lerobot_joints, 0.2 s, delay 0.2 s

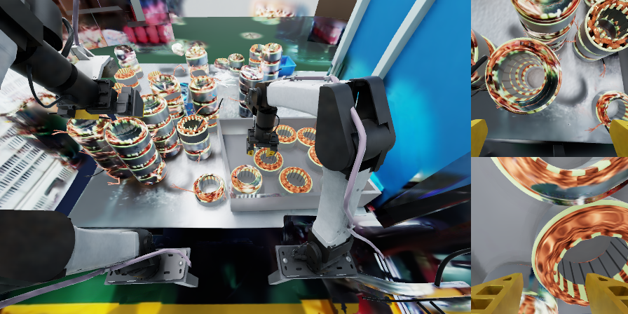R joints 20 111 87 -68 0 24, 336 -104 92, -2 0 -100, -6 -100 0, 49. L joints 13 76 98 -85 7 11, 268 276 320, 47 0 -88, 2 -100 1, 94. Camera -75 1 567, 64 -2 -77, -2 -100 1
{"right_j1.pos": 20.4, "right_j2.pos": 111.1, "right_j3.pos": 87.3, "right_j4.pos": -67.7, "right_j5.pos": -0.1, "right_j6.pos": 23.9, "right_grip.pos": 52, "left_j1.pos": 13.3, "left_j2.pos": 76.3, "left_j3.pos": 98.1, "left_j4.pos": -85.0, "left_j5.pos": 6.7, "left_j6.pos": 11.0, "left_grip.pos": 100}

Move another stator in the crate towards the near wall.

{"right_j1.pos": 20.9, "right_j2.pos": 113.3, "right_j3.pos": 79.8, "right_j4.pos": -57.8, "right_j5.pos": 0.2, "right_j6.pos": 24.4, "right_grip.pos": 52, "left_j1.pos": 13.3, "left_j2.pos": 76.3, "left_j3.pos": 98.1, "left_j4.pos": -85.0, "left_j5.pos": 6.7, "left_j6.pos": 11.0, "left_grip.pos": 100}
